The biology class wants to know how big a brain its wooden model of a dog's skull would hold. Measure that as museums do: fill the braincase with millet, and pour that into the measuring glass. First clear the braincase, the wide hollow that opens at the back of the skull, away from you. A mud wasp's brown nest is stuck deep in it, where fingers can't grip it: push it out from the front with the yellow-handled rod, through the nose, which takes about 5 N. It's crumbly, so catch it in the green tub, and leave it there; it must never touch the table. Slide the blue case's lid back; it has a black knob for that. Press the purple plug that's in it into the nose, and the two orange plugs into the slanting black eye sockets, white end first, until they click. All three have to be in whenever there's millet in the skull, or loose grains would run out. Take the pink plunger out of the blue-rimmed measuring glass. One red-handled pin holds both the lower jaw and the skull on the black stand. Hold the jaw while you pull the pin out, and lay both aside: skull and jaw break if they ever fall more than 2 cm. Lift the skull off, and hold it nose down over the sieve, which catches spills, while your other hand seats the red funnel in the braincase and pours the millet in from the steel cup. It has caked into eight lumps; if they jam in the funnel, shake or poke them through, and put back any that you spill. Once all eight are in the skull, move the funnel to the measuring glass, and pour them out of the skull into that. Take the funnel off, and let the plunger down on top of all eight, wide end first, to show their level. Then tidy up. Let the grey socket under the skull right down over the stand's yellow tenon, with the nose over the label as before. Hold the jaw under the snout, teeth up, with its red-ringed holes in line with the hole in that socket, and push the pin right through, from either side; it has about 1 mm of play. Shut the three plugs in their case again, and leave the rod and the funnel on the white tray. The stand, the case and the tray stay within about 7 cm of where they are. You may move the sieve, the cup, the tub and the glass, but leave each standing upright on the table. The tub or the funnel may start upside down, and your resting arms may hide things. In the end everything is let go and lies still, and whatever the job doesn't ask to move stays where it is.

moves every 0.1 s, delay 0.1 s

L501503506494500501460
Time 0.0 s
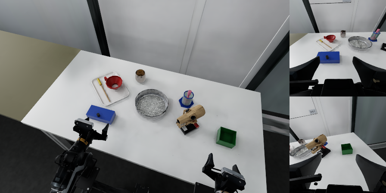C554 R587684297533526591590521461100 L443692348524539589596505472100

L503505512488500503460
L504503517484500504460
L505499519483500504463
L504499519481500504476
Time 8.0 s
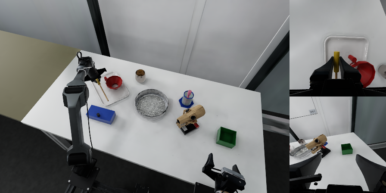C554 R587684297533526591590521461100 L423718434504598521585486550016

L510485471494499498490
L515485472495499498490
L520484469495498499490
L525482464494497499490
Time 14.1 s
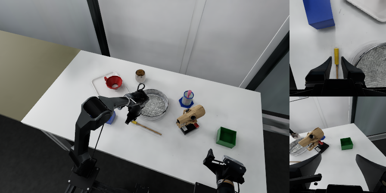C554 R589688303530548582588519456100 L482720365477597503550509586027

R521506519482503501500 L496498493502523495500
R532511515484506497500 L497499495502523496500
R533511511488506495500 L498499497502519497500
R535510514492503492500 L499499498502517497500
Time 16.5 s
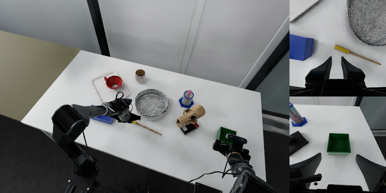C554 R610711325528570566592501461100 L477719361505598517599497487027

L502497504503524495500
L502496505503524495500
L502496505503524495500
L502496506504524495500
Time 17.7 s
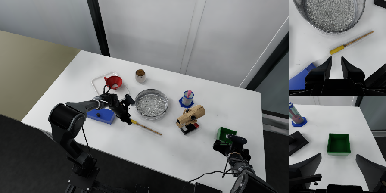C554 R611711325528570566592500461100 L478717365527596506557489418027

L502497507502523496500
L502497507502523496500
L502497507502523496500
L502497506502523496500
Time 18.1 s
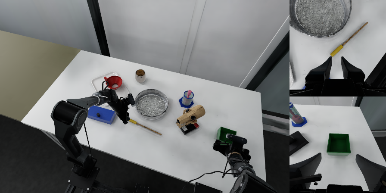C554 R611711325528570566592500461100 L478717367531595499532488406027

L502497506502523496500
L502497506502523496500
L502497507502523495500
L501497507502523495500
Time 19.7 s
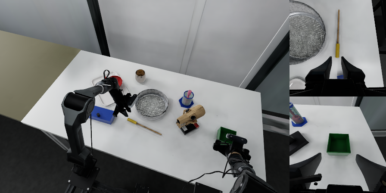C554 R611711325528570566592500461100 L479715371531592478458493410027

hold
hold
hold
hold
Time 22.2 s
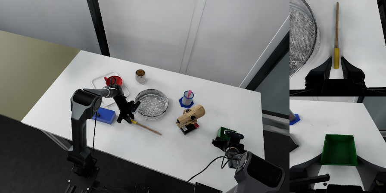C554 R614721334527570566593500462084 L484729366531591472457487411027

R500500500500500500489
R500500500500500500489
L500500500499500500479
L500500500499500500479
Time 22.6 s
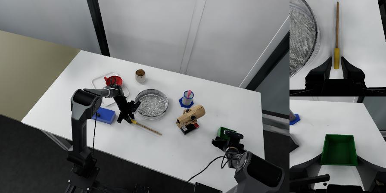C554 R614721334527570566592500462084 L484729367531591472457487411022

L500500500499500500491
L500500500500500500492
L500500500500500500492
hold
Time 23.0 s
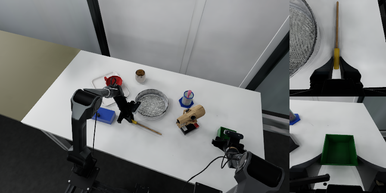C554 R614721334527570566592500462084 L484729366531591472457487411016

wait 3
R503490500499501499490 L500488500
R506479500498501497490 L500477500
R521472500494502492490 L495468491499494499490
R534469502490503488490 L490462483499488498490
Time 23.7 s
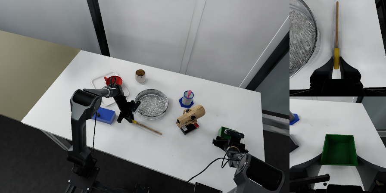C554 R615719334529571564592497461084 L484726366532590471457487411016

R535469502485501488490 L488467474497483497490
R531470500482499489490 L490474469496480496490
R519477500483498494490 L496478467496478496490
R505484502487495498490 L500485480498484497490
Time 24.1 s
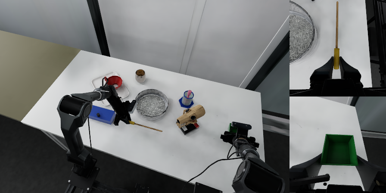C554 R625710335538576552590480462084 L481716357539588474472484405016

R493487507487491502490 L502485483499483497490
R483489513490486506490 L507483480499481497490
R477490517491483508490 L510481474498478496490
R471496520493480510490 L516480471498477496490
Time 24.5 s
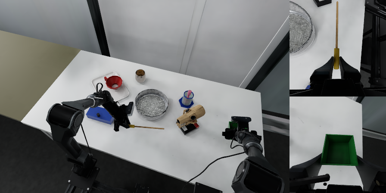C554 R624706339531584545594478476084 L482711349546586479490482402016

R468501521495480512490 L519480470498477495490
R467504523498479512490 L522480470498476495490
R466504524500479511490 L523481471498476495490
R476502517501485508490 L516486482499483497490
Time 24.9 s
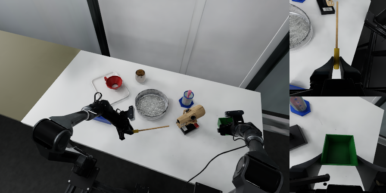C554 R614707347510588546599489499084 L488705338553584488512479403016

R477501517503486508490 L516487483498483497490
R475502520505485508490 L520485480499481496490
R480501517504487506490 L516488484499484497490
R477502520506486507490 L514488486500484497490
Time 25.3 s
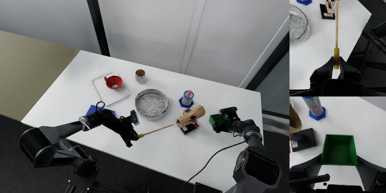C554 R606708353495587549599497515084 L494701329557582494529474408016

R475503524508485508490 L514488485501485497490
R479501519507487506490 L511490490501488497490
R480501519508488506490 L505493498501492497490
R482500519508490506490 L501495504503496498490
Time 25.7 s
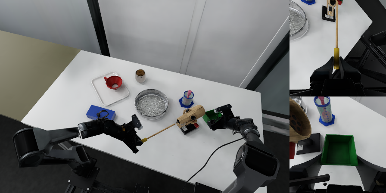C554 R601710360484582554596500529084 L498699323558582500540472413016

R483500519509490505490 L501495505503498498490
R485499515507491504490 L501495505503498498490
R487499513507493504490 L501495505503499498490
R489499512506494504490 L501496504503499498490
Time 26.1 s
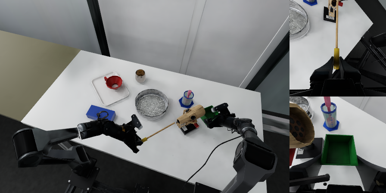C554 R597711365476577559593501537084 L498699324558581502542472414016

R490498511506495503490 L500498502
R491497510506495503490
R491497509506495503490
R491497509506495503490
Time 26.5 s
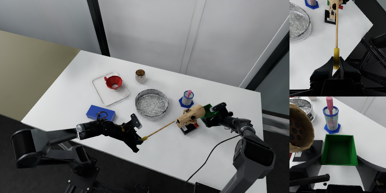C554 R595713368473574562591500541084 L498698324560580504542473413016

R491497509505496503490
R492496506504497503490
R493495504503497503490
R494495502502498503490
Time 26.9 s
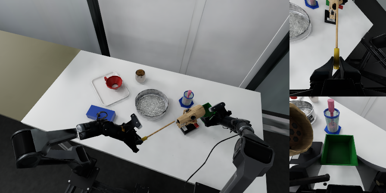C554 R594713370471571564590499543084 L498698324559580504542473413016

R494495501501498503490
R495495501501498503490
R495495501501498503490
R495496500
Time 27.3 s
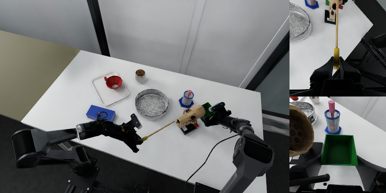C554 R594713370470570564590499544084 L498698324560580504542473413016

R497497500
hold
hold
hold
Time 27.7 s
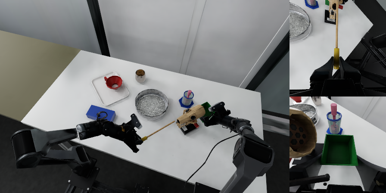C554 R592712370468570564589500545084 L498698324560580504542473413016

hold
R495498497 L500500501497500504490
R489496493 L500500501495500508490
R485495490 L501500502493500511490
R484493488500501499490 L500501502493501512490
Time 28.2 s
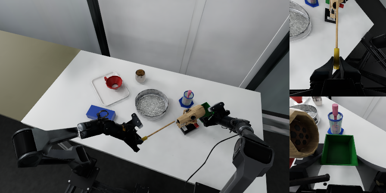C554 R590712369467570564589501545084 L498698325556583502543473414016

R491495492 L503502503494501509490
R498497496 L506502504496501505490
R501499498 L509501506498500503490
R503499498 L511501507
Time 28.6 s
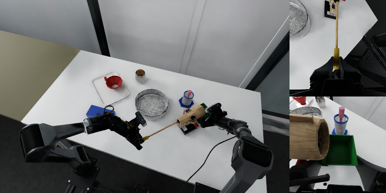C554 R586711367466570563589502546084 L500698325549587498545473415016

R503499498 L514500508
R503499498 L516500509
R502499499 L520500510
L522500511
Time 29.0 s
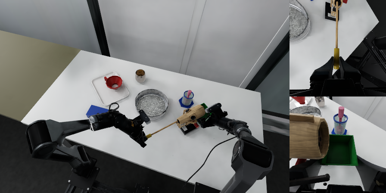C554 R587710367467570564589501545084 L504698328548587498546473415016

L529499516
L535498520
L540498522
L540499521
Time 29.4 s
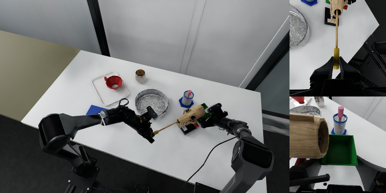C554 R587710367468570564590500545084 L513698333548588498546473415016

L535500518
L529501515
L521501511
L517499509
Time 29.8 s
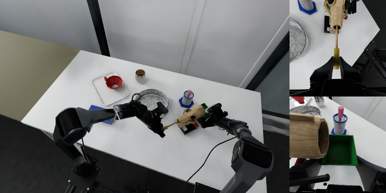C554 R587710367468570564590500545084 L525698339548588498546473415016

L514499507
L513499507
L514499508
L515499508
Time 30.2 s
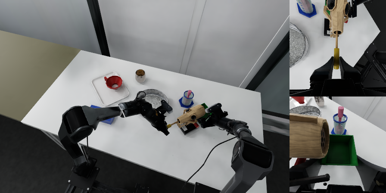C554 R587710367468570564590500545084 L529698341548588497546473415016

L515499509
L515500509
L516499509
L516499509501500499490
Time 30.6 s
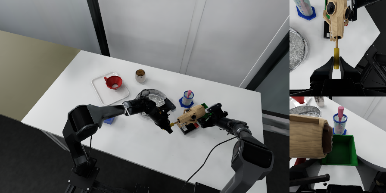C554 R587710367468570564590500545084 L533698343547588497546473415016

L515499509
L515499509
L511499507
L506500504
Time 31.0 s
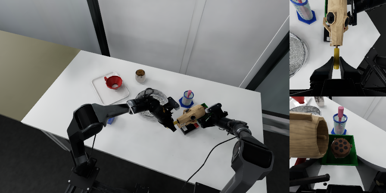C554 R587710367468570564590500544084 L537698345548588498546473415016

L492500496
L481500490
L470501484
L465500481
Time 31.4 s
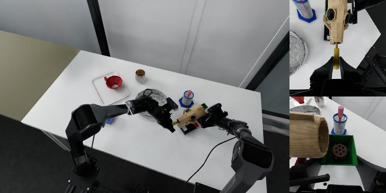C554 R587710367468570564590500544084 L534698344548588498546473415016

L472500485
L472500486
L469500484
L474499487
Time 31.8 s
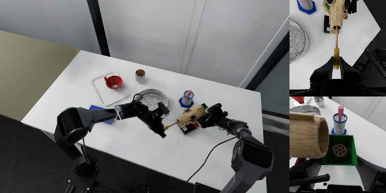C554 R587710367468570564590500544084 L523699338547588498546473415016

L473499486
L470499485
L474499488
L475499489
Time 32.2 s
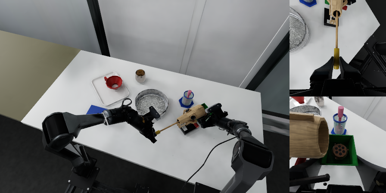C554 R587710367468570564590500544084 L513699332547588498545473415016

L477499490
L478499489
L482500491
L489499495
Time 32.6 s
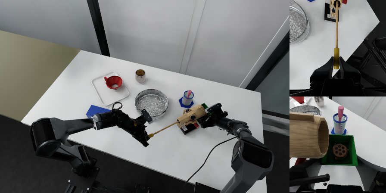C554 R587710367468570564590500544084 L505698328548588498545473415016

L491499496499500500490
L491499495
L490500494
L490501494
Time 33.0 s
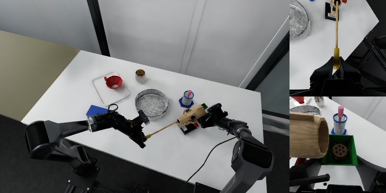C554 R587710367468570564590500544084 L502698327549587499545474415016

L490501494
L490501494
L490501494
L493501495
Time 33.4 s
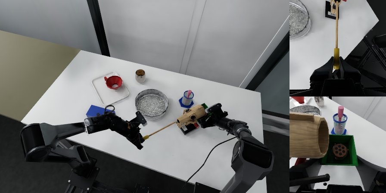C554 R587710367468570564590500544084 L499698326549587499546473415016

L496501496
L497501497
L497501497
L498501498
L498501498
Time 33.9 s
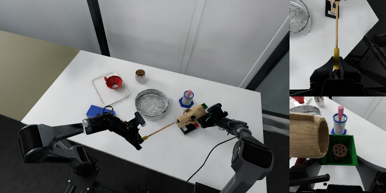C554 R587710367468570564590500544084 L498698325549587499546473415016

L498501498
hold
hold
hold
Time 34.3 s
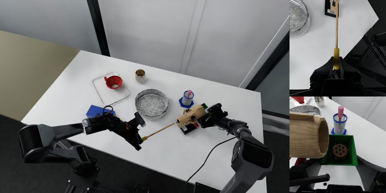C554 R587710367468570564590500544084 L498698325548588498545473415016

hold
R509502505 L490499512500495501490
R519505509 L480498523500489502490
R518505508 L483498520500491502490
R525504502497503498490 L480498521501490503490
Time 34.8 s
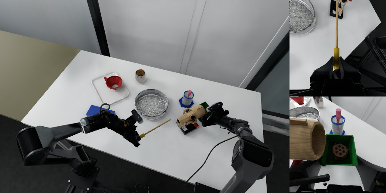C554 R590709369468569565590499545084 L494698329548588501552473419016

R530500498495506497490 L476498526501488503490
R535497497494507496490 L472497531501486504490
R540494494493510495490 L470496533501485504490
R542491490493512494490 L470495533501485504490
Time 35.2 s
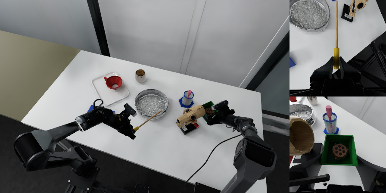C554 R598709369473572564592499540084 L486697337544589507563474427016

R542489488493514493490 L471493535502484503490
R542488488494515492490 L472492536503484503490
R541488487495516491490 L472493537503484504490
R539489487496515491490 L473493535502485504490
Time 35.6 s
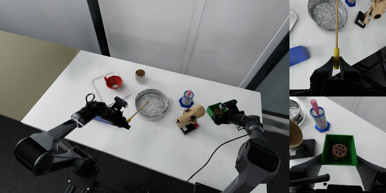C554 R608706366485578560596497528084 L477696348539591516576477439016

R538489486496516491490 L472495536501484504490
R537489485497517491490 L471497536501483504490
R535489485497516491490 L473497534501484504490
R534490483498517491490 L473498535501484504490
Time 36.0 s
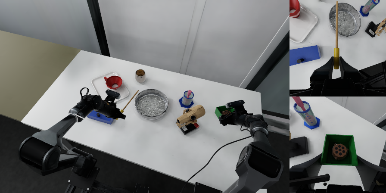C554 R617702361499582557599492513084 L467694359533592523587481454016

R533492481499517492490 L472499538501483504490
R530494482499516492490 L475499535501484504490
R529495481500517492490 L475500537502483504490
R528494480501518491490 L474501540503482504490
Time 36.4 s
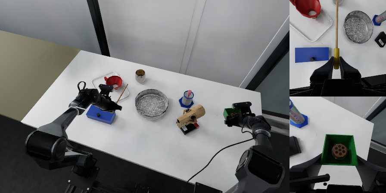C554 R625700356514583553599486497084 L459694369524593527594484470016

R524494483502516491490 L477501536504483503490
R522495481504516491490 L477503537504483504490
R519497479506517490490 L477506540504481504490
R515497484506514492490 L480505535503484504490
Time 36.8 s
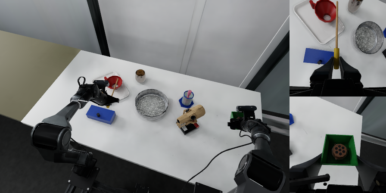C554 R630699348528582549596480479084 L452696379515594532599488488016

R504503483510512494490 L480508536504483504490
R495509481514510495490 L480511538504481504490
R493508486513507496490 L484509533504484503490
R486511491512503499490 L487510531504485503490
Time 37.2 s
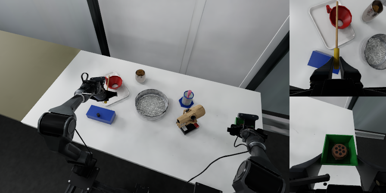C554 R630703339539578549590479462084 L446700388505594534599492508016

R479513495512500501490 L488512530504486503490
R473516496513499503490 L488515531504485504490
R470519497513497507490 L491519532504484504490
R467519499512494508490 L493523532504483504490
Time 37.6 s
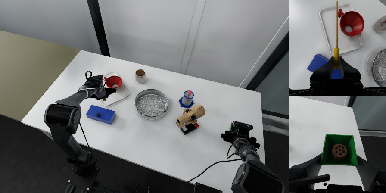C554 R623709334539574555589486457084 L441706395495594534597496525016

R469517501511494509490 L496523530504485503490
R477518504508495507490 L499525527505487503490
R486519505506496504490 L501525524505489502490
R491518505504496502490 L502524521504490502490
